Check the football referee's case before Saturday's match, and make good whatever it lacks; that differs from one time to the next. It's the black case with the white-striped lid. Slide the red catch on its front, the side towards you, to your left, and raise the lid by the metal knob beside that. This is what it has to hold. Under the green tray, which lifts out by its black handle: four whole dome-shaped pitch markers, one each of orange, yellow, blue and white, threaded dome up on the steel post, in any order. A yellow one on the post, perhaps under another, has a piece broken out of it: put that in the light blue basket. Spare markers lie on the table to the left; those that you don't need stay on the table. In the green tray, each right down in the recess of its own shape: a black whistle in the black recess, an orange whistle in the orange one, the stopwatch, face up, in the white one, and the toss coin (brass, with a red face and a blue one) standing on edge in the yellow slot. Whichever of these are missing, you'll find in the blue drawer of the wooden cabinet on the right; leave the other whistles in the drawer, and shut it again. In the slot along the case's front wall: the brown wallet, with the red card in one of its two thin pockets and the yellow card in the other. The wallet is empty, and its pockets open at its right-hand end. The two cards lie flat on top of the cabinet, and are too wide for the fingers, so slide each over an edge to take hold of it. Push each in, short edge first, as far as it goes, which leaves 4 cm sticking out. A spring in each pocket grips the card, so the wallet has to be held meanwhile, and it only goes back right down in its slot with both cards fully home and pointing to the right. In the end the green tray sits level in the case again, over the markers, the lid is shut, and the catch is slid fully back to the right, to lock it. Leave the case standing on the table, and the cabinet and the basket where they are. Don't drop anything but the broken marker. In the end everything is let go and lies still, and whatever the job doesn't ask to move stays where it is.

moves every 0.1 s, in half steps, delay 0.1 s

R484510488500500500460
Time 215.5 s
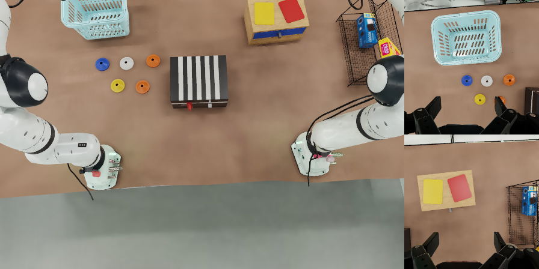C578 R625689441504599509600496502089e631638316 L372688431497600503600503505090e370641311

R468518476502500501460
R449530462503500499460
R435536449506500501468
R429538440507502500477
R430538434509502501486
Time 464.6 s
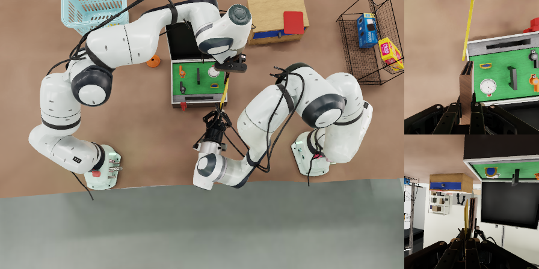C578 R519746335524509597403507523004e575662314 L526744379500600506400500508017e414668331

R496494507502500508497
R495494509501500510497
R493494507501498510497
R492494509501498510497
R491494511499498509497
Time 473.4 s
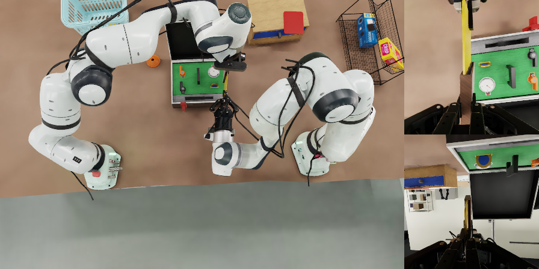C578 R523748350506499600400496506004e583656317 L525744380500600507400499508017e414668331

R504510512 L504502493
R504510512 L504502493
R504510512 L504502493
R504510512 L504502493
R504510512 L504502493
R504510512 L504502493
R504510512 L504502493
R504510512 L504502493
R504510512 L504502493
R502504501499500502496 L504502493
R501500491500498500496 L504502493
R505500484500488500496 L504502493
R511500478500480500496 L504502493
R506500475500484500496 L503504495
R500498477499490502496
R490500482499506502496 L499504506
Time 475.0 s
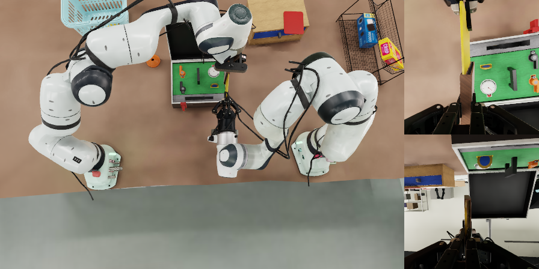C578 R524747349500499600400498500005e584654316 L526744378500600506400500508017e414668331

R482502484499518502496 L496504510
R474502484499528502496 L495506511
R471502482500536500496 L495504511
R481504481502524501496 L497504512
R492506479503510499496 L499504513
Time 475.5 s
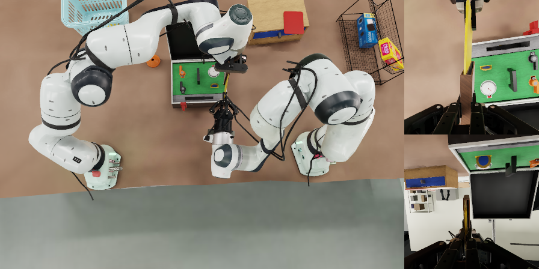C578 R522747348508500600400497508005e583656316 L526744377500600505400499508017e414668330

R505506477503492499496 L502504513
R513506475503482499496 L503502514
R517504475503474499496 L502502515
R519504476502468501496 L502502520
R506502483501484503496 L500502523
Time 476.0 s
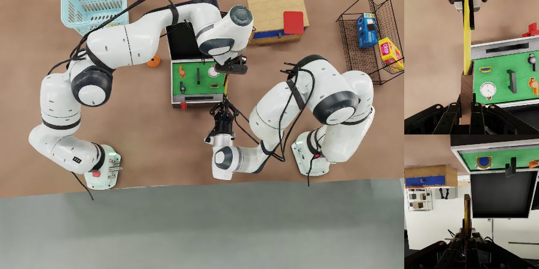C578 R523747346504499600400498504005e582656315 L526744376499600505400499508017e414668330

R496502484501500503496 L499500525
R484502483500518504495 L499502525505502499490
R477502484500528504495 L498502527505502499490
R476502481501532503495 L499502525505502499490
R478504479502530501495 L499502525505502499490
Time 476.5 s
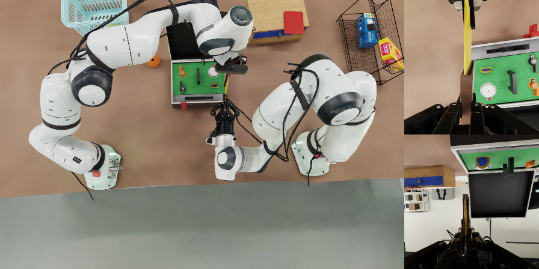C578 R523747346504500600400497504005e583655315 L526744376500600504400499508017e414668330

R489506477503514499495 L499502525505502499490
R500506474503498499496 L499502525
R503506472500494500496 L499500525507500497490
R502506471500492500496 L500500526507500497490
R500504474499496502496 L500500526507500497490
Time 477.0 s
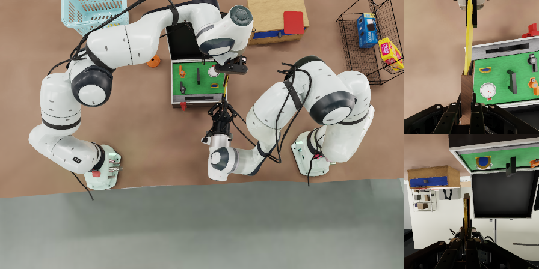C578 R522747345509500600400497509005e580658316 L526744376499600504400499509017e414668330

R495502478498500503496 L500498526507500497490
R492502479497504505496 L500498526507500497490
R489502479495506504496 L500498526507500497490
R487502478494508506496 L500498526507500497490
R487502476492510505496 L500498526507500497490
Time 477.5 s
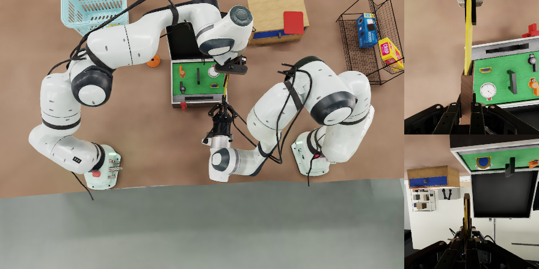C578 R522747344509500600400497509005e580658315 L526744376499600504400499509017e414668330

R487502476492510505496 L500498526507500497490
R485504475492510505496 L500498526507500497490
R485504475492510505496 L500498526507500497490
R483506473492510505496 L500498526507500497490
R482506468493510503496 L500498526507500497490
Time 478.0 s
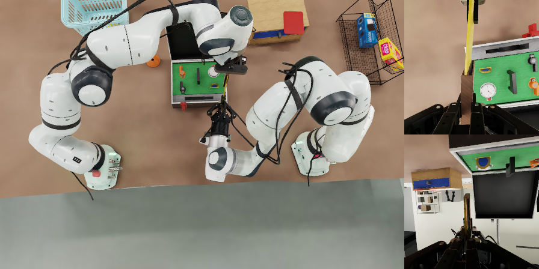C578 R521746344512503599401496512005e580658315 L526744376499600504400499509017e414668330

R482506464493510503496 L500498526507500497490
R480508455495510504496 L500498526507500497490
R480508448496510502496 L500498526507498497490
R480508448496510502496 L501498529507498497490
R481508446499508502496 L502496532507498497490
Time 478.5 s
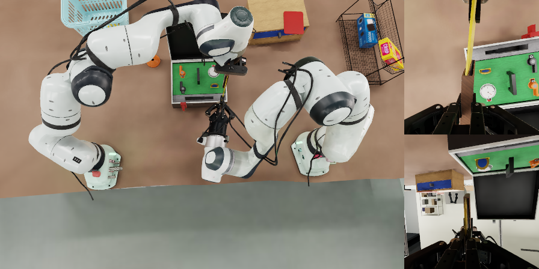C578 R520745343516505599401495516005e580658315 L526745375499600504400498510017e414668330

R481508444499508502496e462530477 L501496536508498495490
R480508441500508500496 L504496540508496495490
R482508442500506500496 L503494542509496494490
R481508446 L503494544509496494490
R482508449 L505492550510496495490
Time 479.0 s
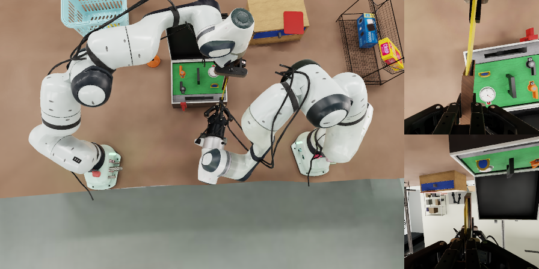C578 R519745341519505598402495519004e578660314 L525745373498600502401497510017e414668330

R481508454499504502497 L504492551510496495490
R482506456499506502497 L504490551511496493490
R483506459499508502497 L505490553511496493490
R483508459500508500497 L505490553511496493490
R485508460500508500497 L505490553511496493490
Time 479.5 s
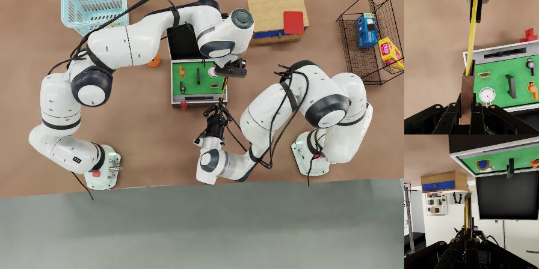C578 R519745341520506598402495521004e577660314 L525745372497600502401497511018e414668330

R485508460500506500497 L505490553511496493490
R486508458 L505490553511494493490
R487508459 L505490553511494493490
R487508459 L505490553511494493490
R487508459 L505490553511494493490
R487508459 L505490553511494493490
R487508459 L505490553511494493490
R487508459 L505490553511494493490
R487508459 L505490553511494493490
R487508459 L505490553511494493490
R487508459 L505490553511494493490
R487508459 L505490553511494493490
R500500500500500500497 L505490553511494493490
L505490553511494493490
L505490553511494493490
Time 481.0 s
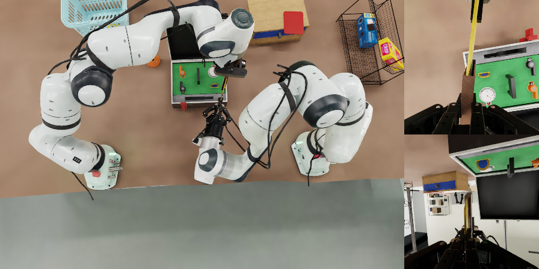C578 R518745341522506597403495522004e577661314 L525745373498600502401497511018e414668330

R498500496 L506492548510496495490
R498502492 L504494543510496495490
R497502489 L504494543510496495490
R497502489 L506494541510496495490
R497504489 L504494540510496495490
R497504489 L504494540509496496490
R497504489 L504494540509496496490
R500504493500496500497 L504494540509496496490
R502504497500494500497 L504494540509496496490
R504506500502490501497 L504494540509496496490
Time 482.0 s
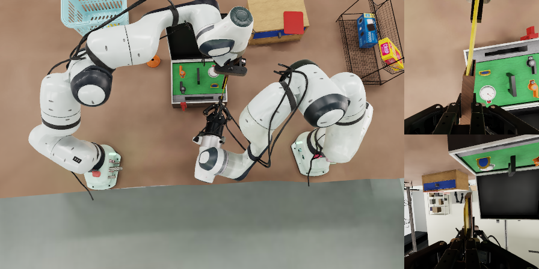C578 R519745342522505597403495522004e577660314 L525745374499600503401498510018e414668330

R507508504503488499497 L505496538509496496490
R509508505503488499497 L504496535509498496490
R510508506502488501497 L505496531509498496490
R510508506502488501497 L504496528508498498490
R511508509502486501497 L503496525508498498490
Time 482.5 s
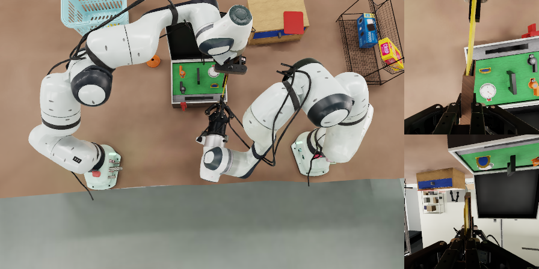C578 R520745344516503599401496516004e579659314 L525745376499600503400499509018e414668331

R512508512503486502497 L503496523508498498490
R512510515503488502497 L504498521508500498490
R512510515503488502497 L503498518508500498490
R511510516502488504497 L502498515505500499490
R509508512501492505497 L503498511
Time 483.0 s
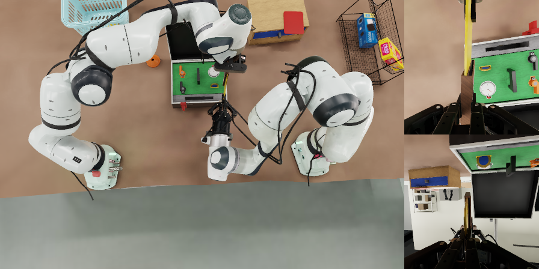C578 R522746345509501600400498509004e582656314 L525745378500600505400499509017e414668331

R505506510501494505496 L504498509
R505506508500498504496 L505498508
R503506507 L504498505
R503506507 L504498505
R502506508 L504498505
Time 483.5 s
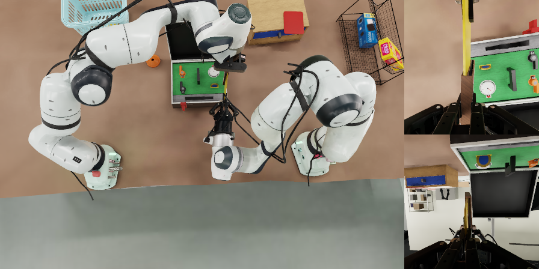C578 R522746346506500600400498506004e583655314 L525744378500600505400500508017e414668331

R501506505 L504500505
R501508505 L504500505
R503508507 L504498505
R503508507 L504500505
R503508507 L504500505
R501508505 L504500505
R501508505 L504500505
R503508511500500507496 L504500505
R505510515500500507496 L504500505
R506510518502502508496 L504500505
R506512520502502508496 L503500502
R507512523501502510496 L504500500
R508512526501502510496 L504500498
R510512530501504510496 L504500498
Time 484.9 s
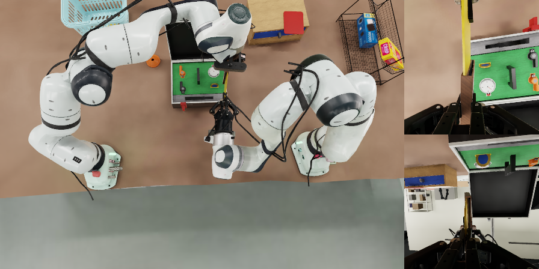C578 R522746347505500600400497505004e583655314 L525744379500600506400500508017e414668331

R510512534500504507496 L505500496
R508510529500504507496 L503500495
R507510527500502507496 L503500495
R506508525500502507497 L503500495
R507508523500502507497 L504500493
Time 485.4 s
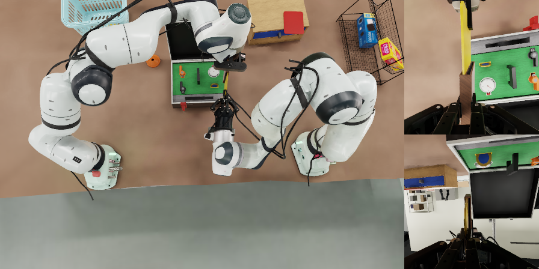C578 R523747351506500600400495506004e584655316 L525744380500600507400500508017e414668331

R507508527499502506497 L504500493
R508508533499502506497 L505500491
R508508533499502506497 L504500490
R507508530499504506497 L506500487
R508508526500504504497 L507500485
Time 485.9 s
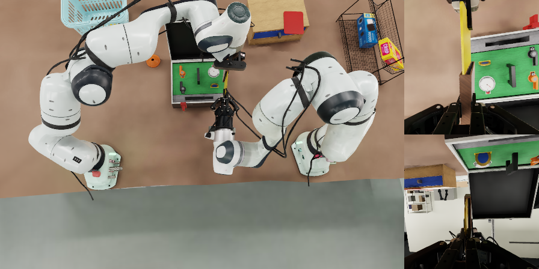C578 R523747352504500600400495504004e585654316 L525744381500600507400500508017e414668331

R508508526500504504497 L506500483
R508508526500504504497 L506500483
R509508524500506504497 L506500483
R507508523499506506497 L506502483
R507508523499506506497 L506502483
R507508523499506506497 L506502483
R507508523499506506497 L506502483
R507508523499506506497 L506502483
R507508523499506506497 L506502483
R507508523499506506497 L504502482
R507508523499506506497 L504502482
R507510523501506505497 L504502482
R510512522504506505497 L505502480
R510514522506506506497 L505502480
R511516521509506505497 L505502480
R511518521509506505497 L505502480
R512518519511506505497 L505502477
